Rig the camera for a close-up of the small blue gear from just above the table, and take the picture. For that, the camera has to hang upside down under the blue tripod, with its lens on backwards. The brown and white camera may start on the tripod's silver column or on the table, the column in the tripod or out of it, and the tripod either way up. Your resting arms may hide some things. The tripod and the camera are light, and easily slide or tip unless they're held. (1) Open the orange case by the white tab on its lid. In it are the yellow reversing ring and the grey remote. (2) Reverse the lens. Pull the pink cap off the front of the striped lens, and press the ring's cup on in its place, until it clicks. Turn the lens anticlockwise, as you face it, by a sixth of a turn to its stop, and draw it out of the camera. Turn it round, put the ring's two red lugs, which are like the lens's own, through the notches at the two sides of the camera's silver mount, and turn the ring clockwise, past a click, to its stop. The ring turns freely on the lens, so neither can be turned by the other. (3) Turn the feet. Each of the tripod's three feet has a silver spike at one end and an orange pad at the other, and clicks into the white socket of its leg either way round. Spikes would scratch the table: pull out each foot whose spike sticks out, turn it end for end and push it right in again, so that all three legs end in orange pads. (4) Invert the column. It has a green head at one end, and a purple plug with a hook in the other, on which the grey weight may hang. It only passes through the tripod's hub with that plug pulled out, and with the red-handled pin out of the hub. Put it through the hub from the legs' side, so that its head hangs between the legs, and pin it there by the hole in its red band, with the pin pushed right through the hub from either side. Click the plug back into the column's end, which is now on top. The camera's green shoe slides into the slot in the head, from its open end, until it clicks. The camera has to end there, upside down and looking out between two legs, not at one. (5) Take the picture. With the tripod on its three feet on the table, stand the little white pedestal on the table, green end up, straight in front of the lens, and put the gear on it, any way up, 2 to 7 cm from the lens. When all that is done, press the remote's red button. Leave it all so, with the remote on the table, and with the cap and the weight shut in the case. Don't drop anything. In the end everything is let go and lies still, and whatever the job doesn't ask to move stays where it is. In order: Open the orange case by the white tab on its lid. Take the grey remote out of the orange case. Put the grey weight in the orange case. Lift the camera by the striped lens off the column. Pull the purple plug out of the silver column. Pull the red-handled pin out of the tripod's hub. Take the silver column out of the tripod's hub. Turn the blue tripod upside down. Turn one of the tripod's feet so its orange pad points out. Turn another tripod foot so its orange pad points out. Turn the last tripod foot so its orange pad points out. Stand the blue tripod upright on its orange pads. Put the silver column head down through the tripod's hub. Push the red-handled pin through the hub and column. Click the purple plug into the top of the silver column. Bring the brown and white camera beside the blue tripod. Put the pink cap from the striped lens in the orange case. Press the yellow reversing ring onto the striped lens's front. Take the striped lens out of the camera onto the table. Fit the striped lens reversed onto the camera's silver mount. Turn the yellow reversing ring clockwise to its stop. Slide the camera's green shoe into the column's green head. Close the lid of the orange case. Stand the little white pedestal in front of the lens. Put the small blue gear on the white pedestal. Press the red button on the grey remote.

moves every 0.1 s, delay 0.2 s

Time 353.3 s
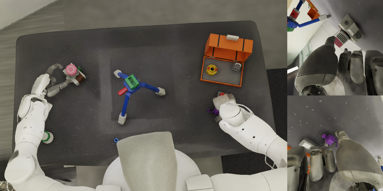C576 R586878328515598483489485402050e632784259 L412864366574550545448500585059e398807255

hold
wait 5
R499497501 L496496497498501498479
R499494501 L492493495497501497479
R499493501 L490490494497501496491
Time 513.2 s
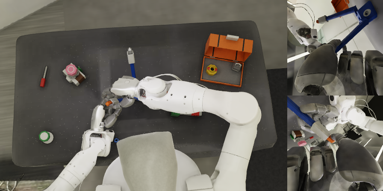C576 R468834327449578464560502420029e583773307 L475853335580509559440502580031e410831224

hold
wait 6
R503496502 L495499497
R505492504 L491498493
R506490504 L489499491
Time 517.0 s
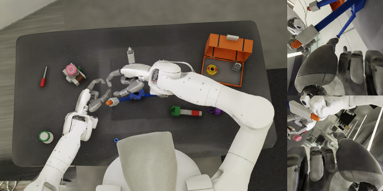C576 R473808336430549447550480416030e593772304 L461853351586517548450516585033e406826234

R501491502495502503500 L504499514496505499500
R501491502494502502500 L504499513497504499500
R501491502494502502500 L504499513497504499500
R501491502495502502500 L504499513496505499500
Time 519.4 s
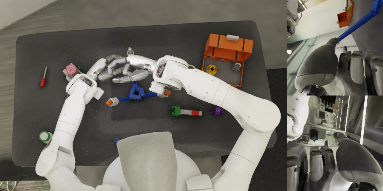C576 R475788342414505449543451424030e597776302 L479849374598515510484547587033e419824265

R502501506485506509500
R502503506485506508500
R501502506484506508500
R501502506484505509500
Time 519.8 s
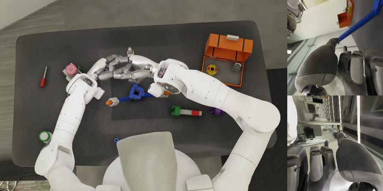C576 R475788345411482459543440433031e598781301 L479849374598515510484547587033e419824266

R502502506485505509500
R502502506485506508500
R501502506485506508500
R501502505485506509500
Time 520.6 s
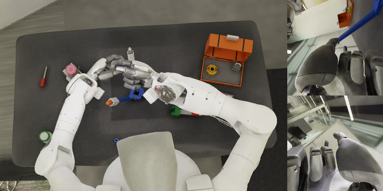C576 R477789350416447491551426457031e599792299 L479849374598515510484547587033e419824266

R501502505485506509500
R501502505484505509500
R501502506484505509500
R501501506485506509500
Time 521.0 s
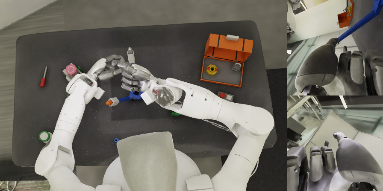C576 R478790353423437512558424469031e598797298 L479849374598515510484547587033e419824266

R500501505485506508500
R500502505485505508500
R501502505484505509500
R501501505484506509500
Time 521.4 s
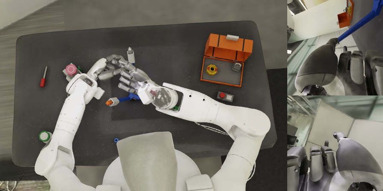C576 R478790356434433534565426481031e596802297 L479849374598515510484547587033e419824266

R500501505485506509500
R500502506485505509500
R500502506485505508500
R500501505485506508500
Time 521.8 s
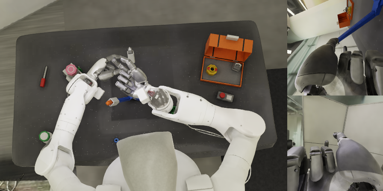C576 R479791359447435555573433491031e592808297 L479849374598515510484547587034e419824266

R500501505484506509500
R501501505484505509500e486518495
R501501505485505509500e485518495
R501506506485505509500
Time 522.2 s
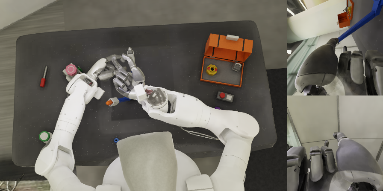C576 R480792362460444573581441499031e588813296 L479849374598515510484547587034e419824266

R502508506484505509500
R502511505487503507500
R502512504490501505500
R503512504491501504500
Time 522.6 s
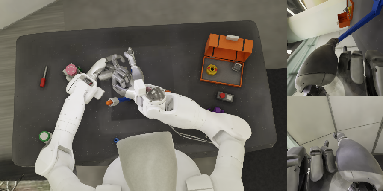C576 R481795364471458586587452505031e583818294 L479849374598515510484547587034e419824266

R502510503493502504500
R502511503493501504500
R503512503492501504500
R503513503492501504500
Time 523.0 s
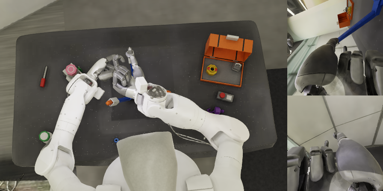C576 R482800366475467591590458509031e582820292 L479849374598515510484547587034e419824266

R502513503493501504500
R502509503495500503500e504495502
R502509503494500503500e505493504
R504511504493501503500
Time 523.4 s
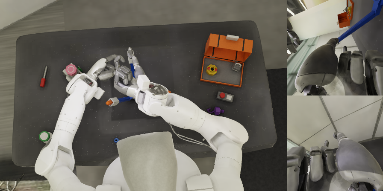C576 R483805367477475594592463513031e582822291 L479849374598515510484547587034e419824266

R503513503493501504500
R503513504492501504500
R502509503494501503500e504494503
R502509502495501503500e506492505
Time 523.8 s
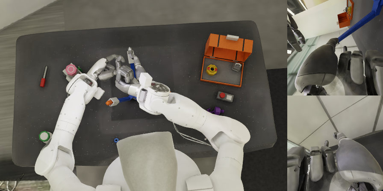C576 R484811369480485597594470515031e584821292 L479849374598515510484547587034e419824266

R503510504494501503500
R503512504492501504500
R503513503492500504500
R501510502494500503500e505492504
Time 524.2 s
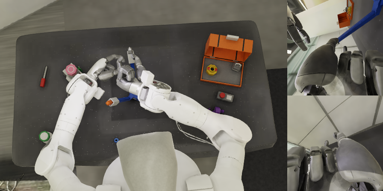C576 R486815370482493598596476516031e585819292 L479849374598515510484547587034e419824266

R502509502495501503500e506490506
R503507504495501503500
R502509503494501503500
R502508503495500503500
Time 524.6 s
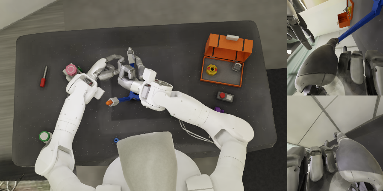C576 R487820371483501598597481517031e586818293 L479849374598515510484547587034e419824266

R502508502495500502500e505491505
R502507502496501502500e506488506
R502503503498501502500
R501505501497500502500
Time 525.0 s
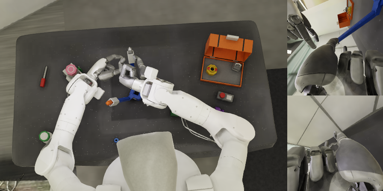C576 R487823372483508598597486518031e587817293 L479849374598515510484547587034e419824266

R501505501497500502500
R501505502497500501500
R501504501497500501500e502494503
R500503501498501501500e502494503
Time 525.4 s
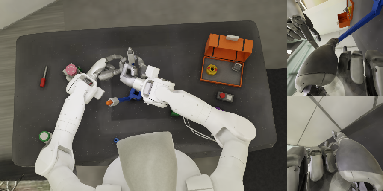C576 R488826373483512598598489518031e588816294 L479849374598515510484547587034e419824266

R501502502498501501500
R500503501
R500503501498500501500
R500503500
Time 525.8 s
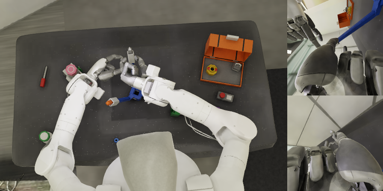C576 R488827373484514598598490517031e588815294 L479849374598515510484547587034e419824266

R500503500498500502500
R500503501
R501503501498500501500
R501503501498500501500
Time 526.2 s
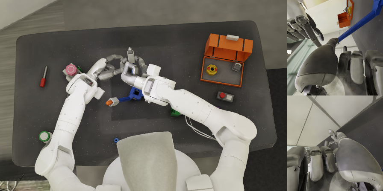C576 R489829374484517597598493517031e588815294 L479849374598515510484547587034e419824266

R500503501498500501500
R500503501498500501500
hold
hold
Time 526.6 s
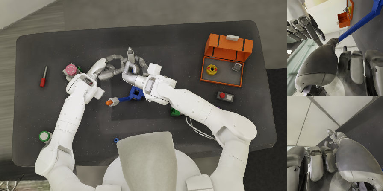C576 R489830374484519597598494518031e588815294 L479849374598515510484547587034e419824266

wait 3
R499501504 L504501500
R499502507499500501500 L508502501
R499501508 L509502501
R499501507 L507501501
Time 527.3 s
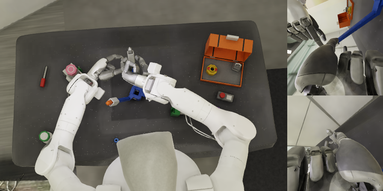C576 R489831375484520597598495518031e587815294 L480850374598515510484547587034e419824266

R499501507 L506501500
R500500506 L506501500
R500500504 L505501500
R499500504e495504499 L505501501
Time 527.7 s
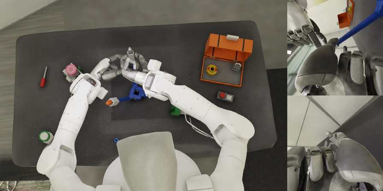C576 R489831378484521596598495518031e585815295 L483850374598515510484547587034e420824267

R499500505e494505499 L505502501500499501500
R499502504 L504501500
R500501503 L504501500
R500501503 L504501500
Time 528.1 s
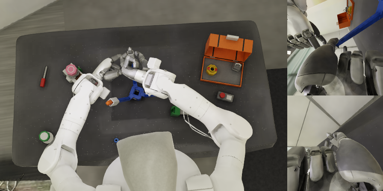C576 R488832380484521596598496518031e584816295 L485850374598516511483547587034e421825267

R500500504 L504501500
R499500504 L503501501
R499500503 L504502501
R499500503 L504501500
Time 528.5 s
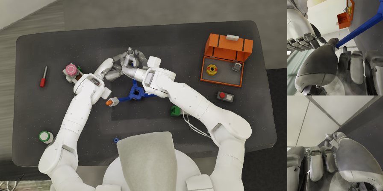C576 R488832382484521596598496518031e583816295 L486851374598516511483547587034e422825267

R500500504 L504501500
R500500504 L503501500
R499500504 L504501500
R499500503e495504499 L504501501
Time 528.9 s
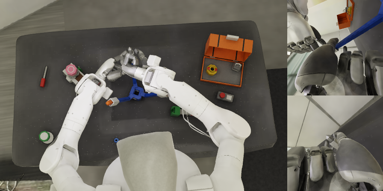C576 R488832383484521596598496518031e582816296 L488851374598516511483547587034e423825267

R500500501500500500468e496505498 L502501500499500500465
R500501500499500500468 L500500500500500500465
R500500500500500500490 L499501501500499500487
R500500500500500500490 L500501501500499500487
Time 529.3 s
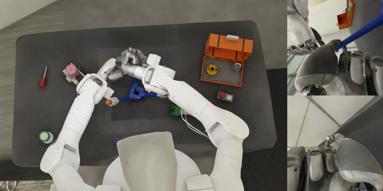C576 R488832384484521596598496518013e581817295 L489851374598515511483547587014e423826268

R500500500500500500490 L500500500500500500487
L499500500
hold
hold
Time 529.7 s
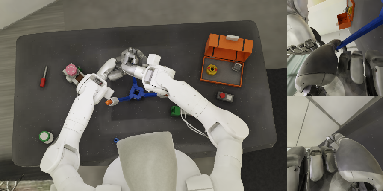C576 R488832384484521596598496518013e581817295 L489851374598515511483547587014e423826268

hold
R500496503
R499491505
R499488506
R499488506
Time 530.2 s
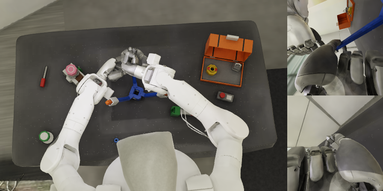C576 R488831385483521596598496518013e581816296 L489851374598515511483547587015e423826268

R500493504500501500519
R500497502500501500519
R500499501500500500514
hold
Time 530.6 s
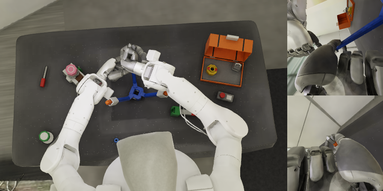C576 R488828386484521596598496517025e580815297 L489851374598515511483547587015e423826268

hold
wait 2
R501505498
R501509496
R501512495
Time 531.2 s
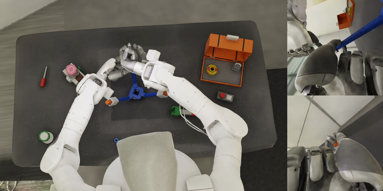C576 R488828386484521596598496518026e580815297 L489851374598515511483547587015e423826268

R501511496
R501507498500500500472
R500502499500500500472
R500500500500500500489
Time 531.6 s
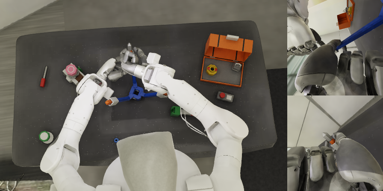C576 R488832385484521596598496518013e581817296 L489851374598515511483547587015e423826268

R500500500500500500489
R500501499500500500489
R500495502
R499490505
R499486508
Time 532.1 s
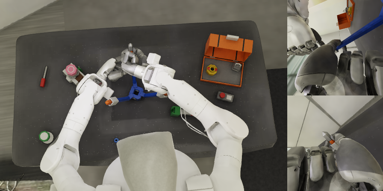C576 R488832385483521596598496518013e580816296 L489851374598515511483547587015e423826268

R499490505
R499490505
R498489506
R498487506
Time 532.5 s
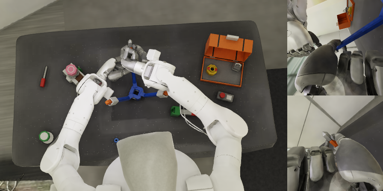C576 R488827387484521596598496518013e579814298 L489851375598515511483547587015e423826268

R499490505
R500496502
hold
R500494499503501498490
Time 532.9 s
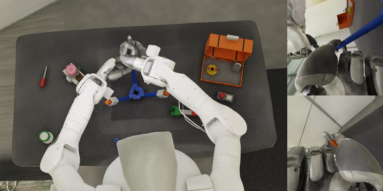C576 R487823389484521596598496518013e578813299 L489851375598515511483547587015e423826268

R500489498506502495490
R501486498507502495490
R501486499507502495490
R501491499505501497490
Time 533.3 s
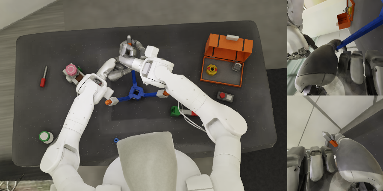C576 R487819389486515598598490515013e578812299 L489851375598515511483547587015e423826268

R500491499505501497490
R501488499506502495490
R501486498507502495490
R501486498507502495490e506486506
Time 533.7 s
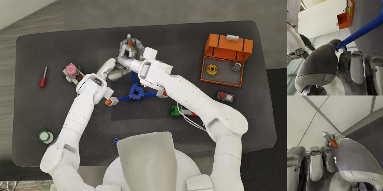C576 R487814388489507599598483512013e579810300 L489851375598515511483547587015e423826268

R501491499504501497490e506484506
R501489499505501497490
R501488498507502495490
R501486498507502495490
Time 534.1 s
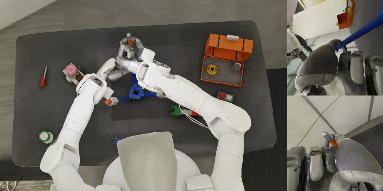C576 R488810387491499600597477508013e581805302 L489851375598515511483547587015e423826268

R501486498507502495490e504482506
R501491499505501497490e505481506
R501489500505501497490
R501488499506502495490
